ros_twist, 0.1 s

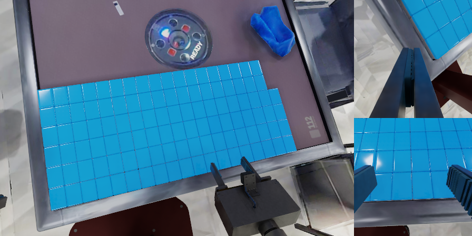R 347 -276 103, 69 0 -72, 0 -100 1, 74. L 365 236 108, 17 -44 -88, -50 -81 31, 0. Camera 386 -45 653, 18 -21 -96, -18 -97 18

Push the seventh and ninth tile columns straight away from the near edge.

right_twist: {linear: {x: -0.006, y: 0.134, z: -0.028}, angular: {x: 0.05, y: 0.52, z: 0.07}}
right_gripper: {position: 0.074}
left_twist: {linear: {x: -0.003, y: -0.149, z: -0.026}, angular: {x: -0.39, y: -0.41, z: -0.40}}
left_gripper: {position: 0.000}
